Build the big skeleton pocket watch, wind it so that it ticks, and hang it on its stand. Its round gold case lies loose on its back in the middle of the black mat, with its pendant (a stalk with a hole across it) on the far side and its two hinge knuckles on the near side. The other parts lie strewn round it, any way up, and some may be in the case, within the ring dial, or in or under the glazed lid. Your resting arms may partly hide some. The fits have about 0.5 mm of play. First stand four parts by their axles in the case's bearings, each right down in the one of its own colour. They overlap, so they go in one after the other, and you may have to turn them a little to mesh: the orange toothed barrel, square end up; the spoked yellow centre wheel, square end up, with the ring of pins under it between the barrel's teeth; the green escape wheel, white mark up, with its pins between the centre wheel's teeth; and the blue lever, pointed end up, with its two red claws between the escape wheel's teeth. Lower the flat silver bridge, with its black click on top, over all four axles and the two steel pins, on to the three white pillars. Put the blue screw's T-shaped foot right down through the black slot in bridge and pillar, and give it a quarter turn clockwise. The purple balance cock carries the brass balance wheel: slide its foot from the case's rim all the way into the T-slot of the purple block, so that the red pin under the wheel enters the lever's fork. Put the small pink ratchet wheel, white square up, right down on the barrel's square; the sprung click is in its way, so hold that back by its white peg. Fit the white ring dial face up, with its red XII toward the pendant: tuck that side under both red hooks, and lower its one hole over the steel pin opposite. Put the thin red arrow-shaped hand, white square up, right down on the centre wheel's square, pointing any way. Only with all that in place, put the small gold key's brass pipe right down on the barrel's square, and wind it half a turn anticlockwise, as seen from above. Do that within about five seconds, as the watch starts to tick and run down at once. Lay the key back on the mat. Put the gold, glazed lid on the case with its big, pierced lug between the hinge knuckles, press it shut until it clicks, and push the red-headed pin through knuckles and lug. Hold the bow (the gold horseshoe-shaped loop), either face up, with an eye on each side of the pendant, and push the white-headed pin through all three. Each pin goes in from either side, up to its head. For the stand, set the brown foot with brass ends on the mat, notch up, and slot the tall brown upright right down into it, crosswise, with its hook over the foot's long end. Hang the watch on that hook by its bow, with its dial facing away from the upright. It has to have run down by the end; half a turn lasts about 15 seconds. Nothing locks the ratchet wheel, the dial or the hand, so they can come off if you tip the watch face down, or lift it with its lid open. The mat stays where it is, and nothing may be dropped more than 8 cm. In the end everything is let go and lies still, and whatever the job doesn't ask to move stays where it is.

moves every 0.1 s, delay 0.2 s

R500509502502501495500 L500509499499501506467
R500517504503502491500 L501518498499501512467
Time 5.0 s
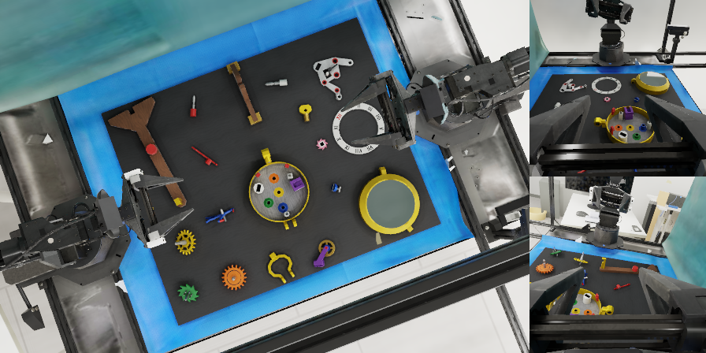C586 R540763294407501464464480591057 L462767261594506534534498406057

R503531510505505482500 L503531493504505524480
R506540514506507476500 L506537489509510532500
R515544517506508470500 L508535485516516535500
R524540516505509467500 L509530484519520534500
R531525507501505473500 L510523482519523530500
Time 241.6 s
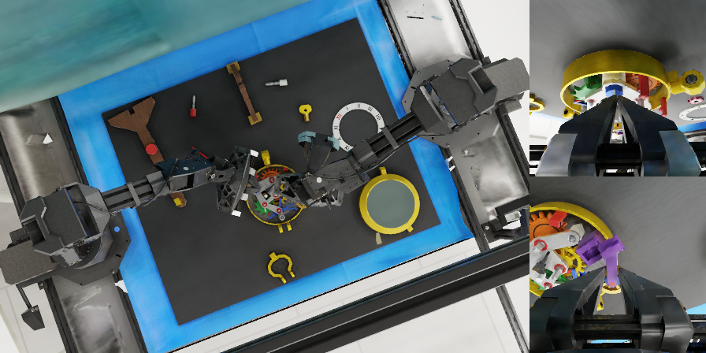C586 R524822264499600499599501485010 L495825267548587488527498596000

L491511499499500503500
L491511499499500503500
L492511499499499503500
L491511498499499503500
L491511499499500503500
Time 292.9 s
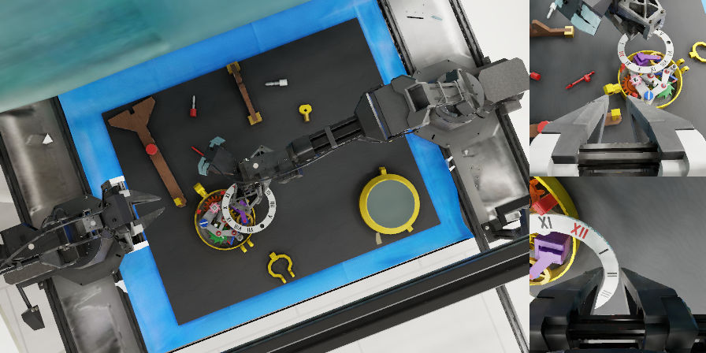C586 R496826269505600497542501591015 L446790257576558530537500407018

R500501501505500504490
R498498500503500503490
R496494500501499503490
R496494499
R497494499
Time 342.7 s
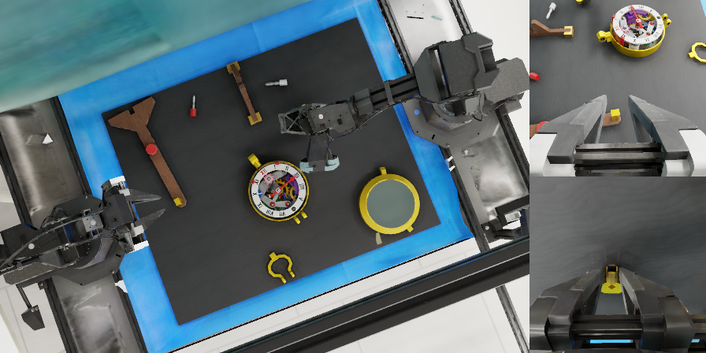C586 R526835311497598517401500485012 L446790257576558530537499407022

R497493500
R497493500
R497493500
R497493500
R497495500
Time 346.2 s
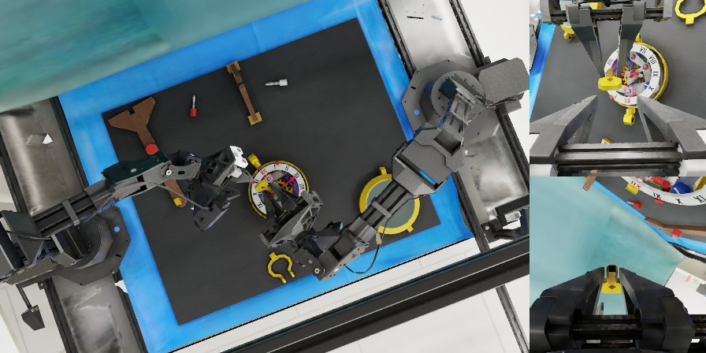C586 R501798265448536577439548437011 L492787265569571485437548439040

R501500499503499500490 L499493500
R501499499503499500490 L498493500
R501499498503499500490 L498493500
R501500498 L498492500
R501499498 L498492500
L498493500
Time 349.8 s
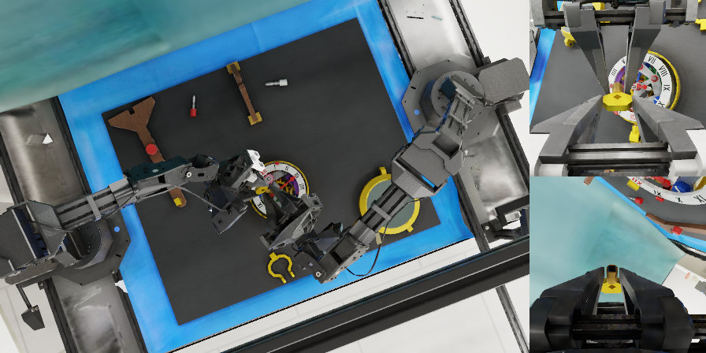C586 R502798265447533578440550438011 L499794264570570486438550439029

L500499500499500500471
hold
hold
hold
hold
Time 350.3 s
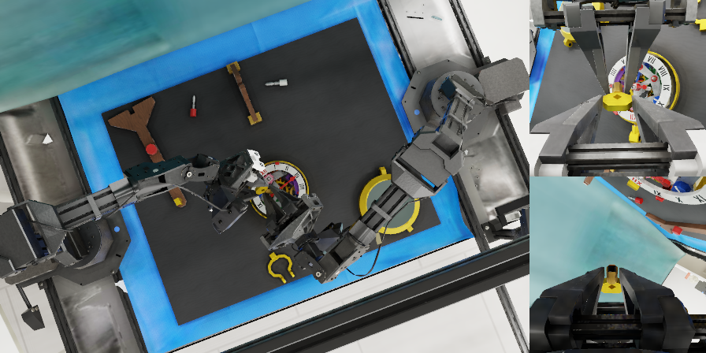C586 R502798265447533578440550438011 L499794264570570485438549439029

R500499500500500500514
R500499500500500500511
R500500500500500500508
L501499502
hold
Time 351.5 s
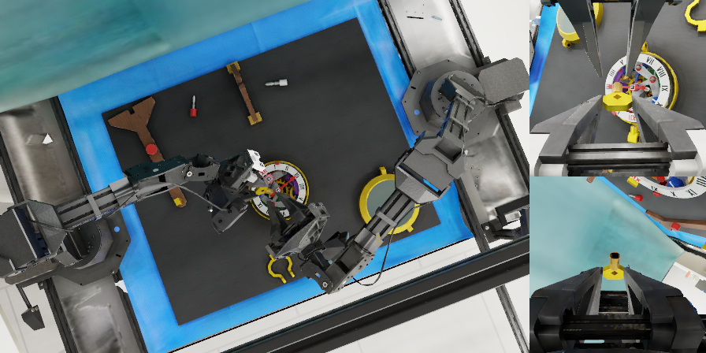C586 R506795258447533578440550438022 L499794264570570484437548439029

hold
hold
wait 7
R502495506491502503500
R505490511483503506500
R508482522471506511500
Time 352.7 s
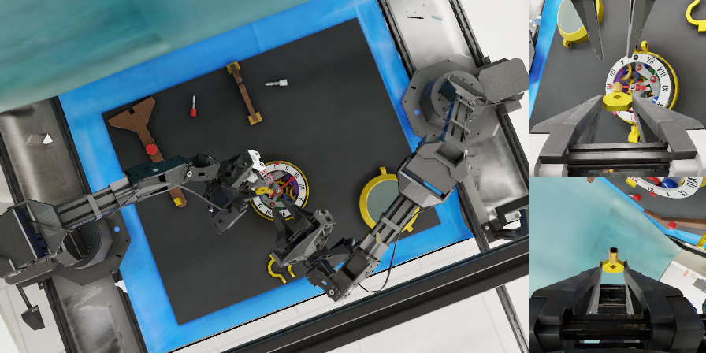C586 R508796257447534578440549437022 L499794264570570485437549439029

R509474531463509515500
R512476535460512516500
R516480535459514515500
R522485533460516514500
R525488531460517514500
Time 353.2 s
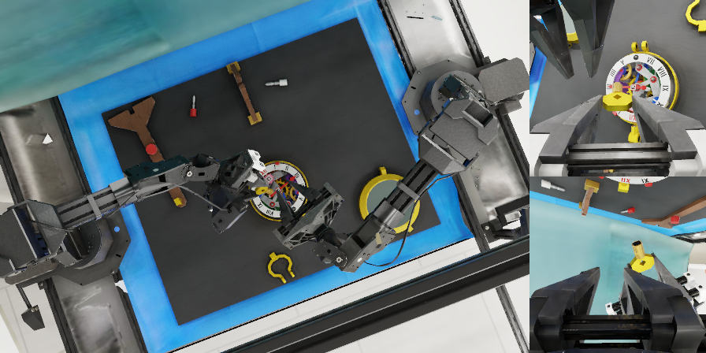C586 R511789267448558563427507432022 L499794264570570485438549439029

R528492529460518513500 L507499503505507501490
R530494527461519512500 L514498506509514502490
R532498525461520511500 L514505502515524506490
R533500521461521511500 L511512499518531510490
R534502519461522510500 L506517498520535512490
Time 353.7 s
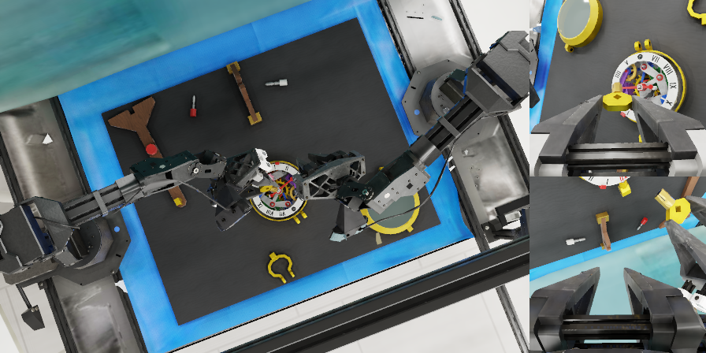C586 R522784282448579532415455472022 L503793266565574482428552453029

R534505517461523509500 L503519497520536513490
R534507514461523508500 L500519500521535514490
R534508513462523507500 L499519503521534515490
R533510511462523506500 L497519508521534516490
R531512510461524506500 L496519511520534517490
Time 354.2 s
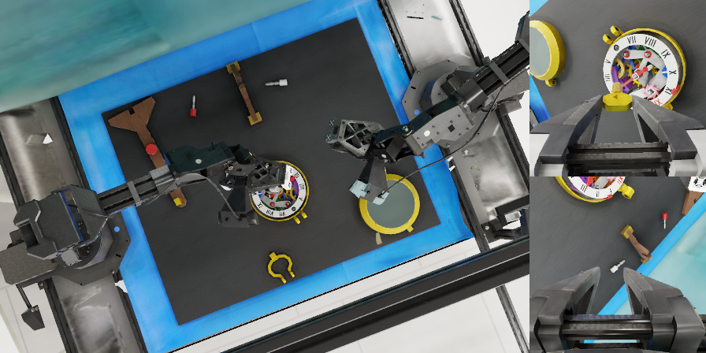C586 R537784291442581502423445532022 L505801266537591479409540513029

R530513508461524505500 L495519514520532517490
R529515507461523505500 L495518516520531517490
R527516507462522504500 L495517513515523514490
R524516507462521504500 L496517509510516511490
R520515506470517503500 L495511505505509506490
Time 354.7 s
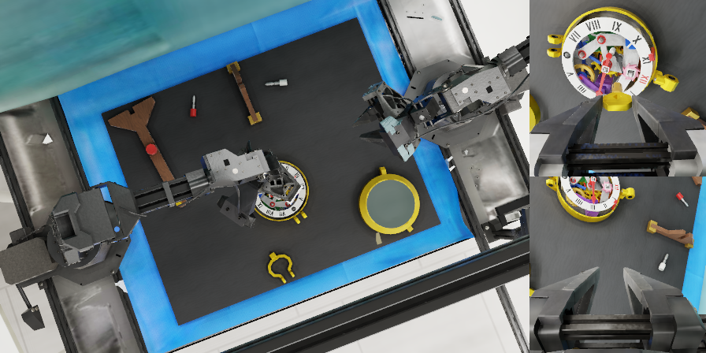C586 R551787297431569478448473581022 L504810271507600496421508561029

R516514505477513502500 L494507502502505504490
R508508501487506501500 L495502500501503502490
R501502498494502500500 L495501500
R498501498497501499500 L496501500
R498503497 L496501500
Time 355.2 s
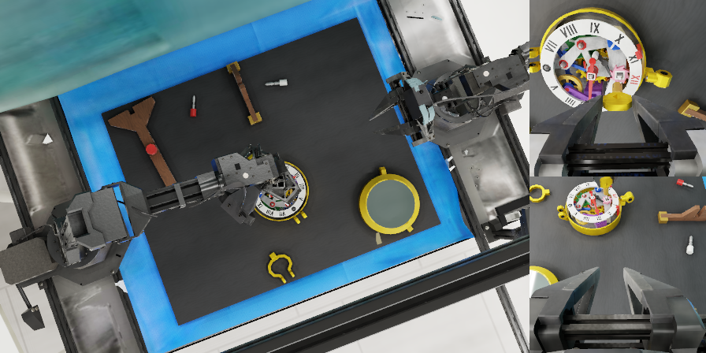C586 R557790300423557471462497593022 L503813272501600499425501566029

R498503497 L496501499
R498503497 L496501499
R498503497 L497500499
R498503497 L498499499
R499503498
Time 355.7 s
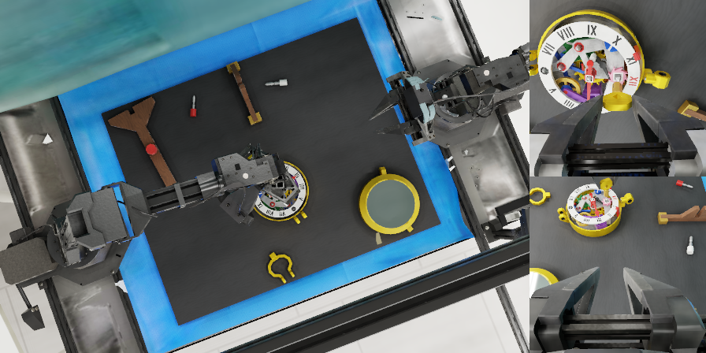C586 R557789300423557470463498593022 L502814272500600500426500567029

R499502498
R500502499 L500498500
L501497501
L501497500
L501497500
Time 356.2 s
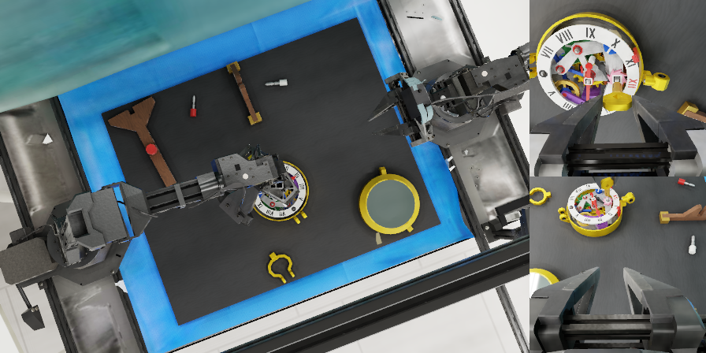C586 R556790299424557470463499593022 L502814272500600500426500567029

L501498501
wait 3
L498506500
L496513499501499500490
L498510500
L501503500501499499490
L502501499
hold
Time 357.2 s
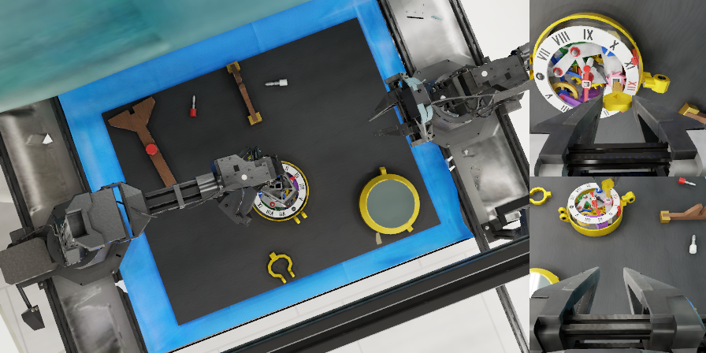C586 R556790299424557470463499593022 L502816272501600501426500567029

hold
hold
hold
hold
hold
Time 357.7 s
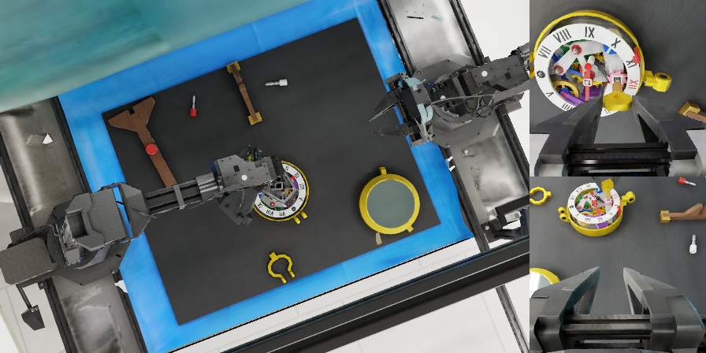C586 R556790299424557470463499593022 L502816272502600501426500567029

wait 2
L500502500
L499503500500500501490
L499505500
L499506500499500502490
L499507499
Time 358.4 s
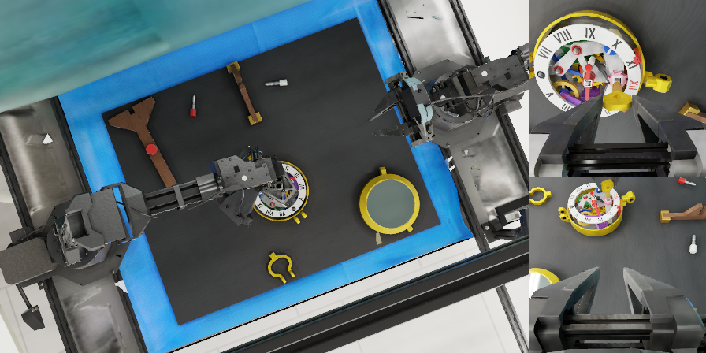C586 R556790299424557470463499593022 L502816272501600501425500567029

L498510500
L501511500
L501512500
L501511500
L500509500
L500508500
L500508500
L500508500
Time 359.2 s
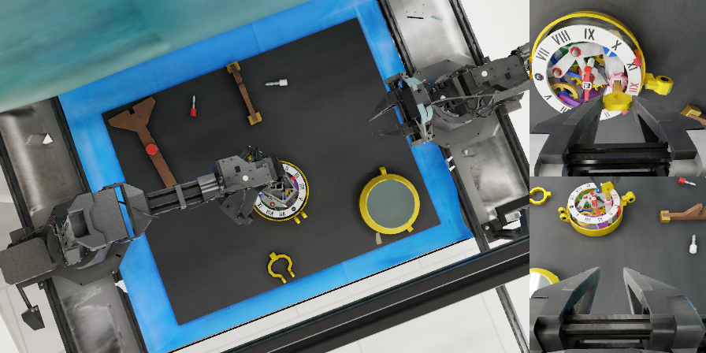C586 R556790299424557470463499593022 L502817272501600501425500567029

L500508500
L501505500
L501502500
hold
hold
hold
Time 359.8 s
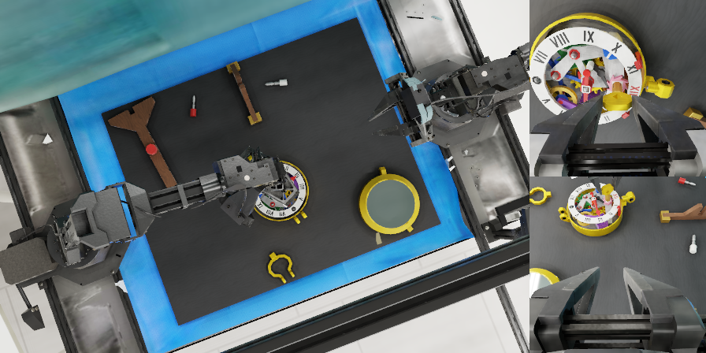C586 R556790299424557470463499593022 L502819272500600501425500567029

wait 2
L501500500500490500490
L503499501500479499490
L503499501500461499490
L503498501500449499490
L503498501500442499490
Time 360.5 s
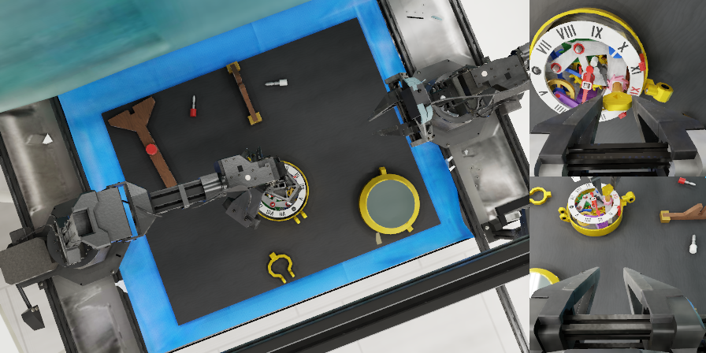C586 R556790299424557470463499593022 L503819272500600500414500551029

L503499501500440499490
L503498501500440499490
L503499502500440499490
L503498502500439498490
L503499502500439498490
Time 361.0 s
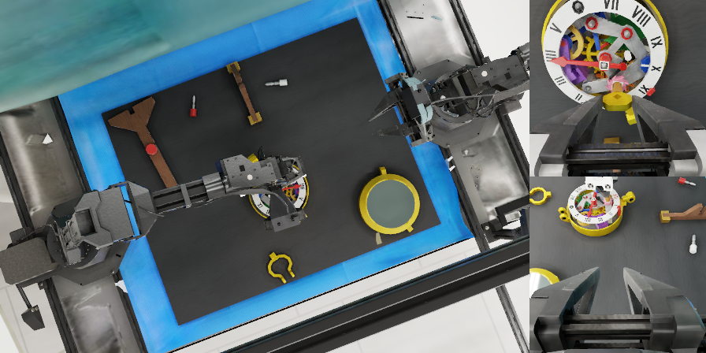C586 R556790299424557470463499593022 L503819272500600500413500451029

L501499502500439499490
L500500502500439499490
L499501502500440500490
L497502501500439500490
L496503500500439501490
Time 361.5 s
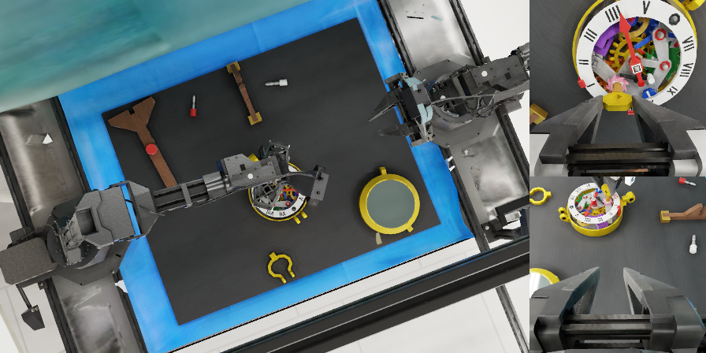C586 R556790299424557470463499593022 L503819273500600500495500400029

L495504500500440501490
L495504500500445501490
L494504500500450501490
L495503499500463501490
L496502499500474500490
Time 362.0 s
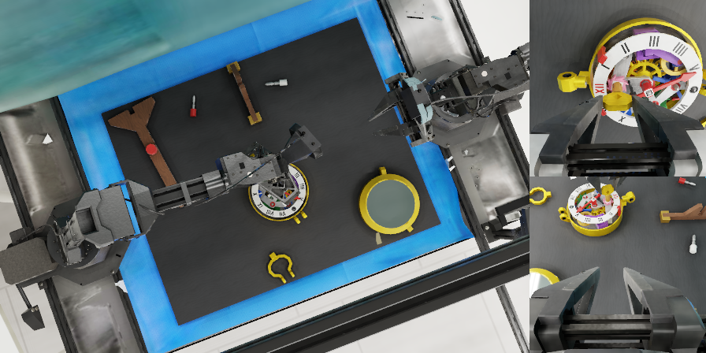C586 R556790299424557470463499593022 L503819273501600500572500431029

L497501500500486500490
L498501500500494500490
L500500500501508500490
L502498501501519499490
L501499501501531500490
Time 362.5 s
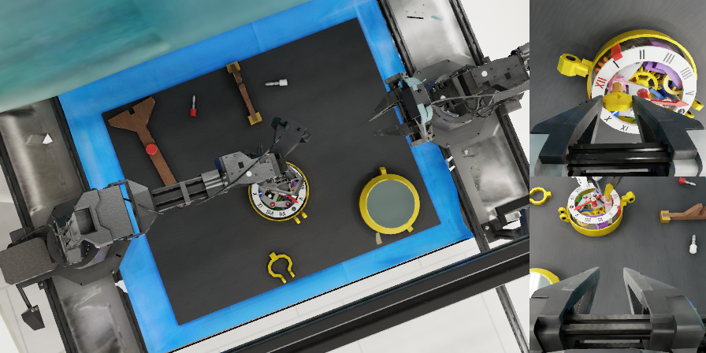C586 R556790299424557470463499593022 L503819273501600500589499454029

L502499501501537500490
L501499501501531500490
L499500500501523500490
L499501500501513500490
L498501500501505500490
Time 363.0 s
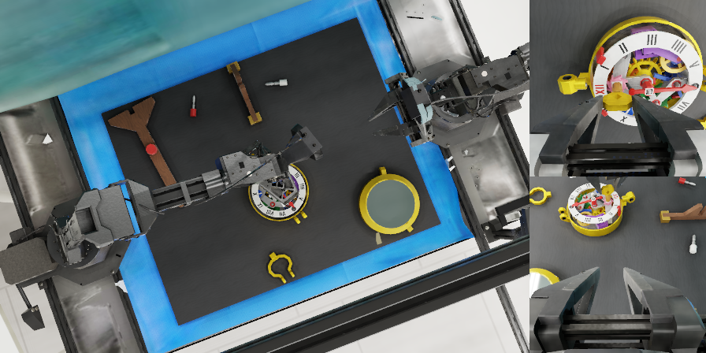C586 R556790299424557470463499593022 L503819273501600500558499419029

L498497500
L498494501
L499489501501501499490
L501483502502501497490
L502477502502501497490
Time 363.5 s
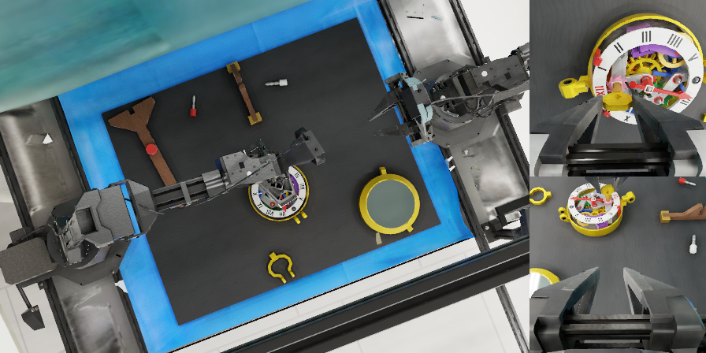C586 R556790299424557470463499593022 L503819273501600500555499417029

L502472502502501497490
L501476502502501497490
L499484501502501498490
L500487501
L500487501502501498490
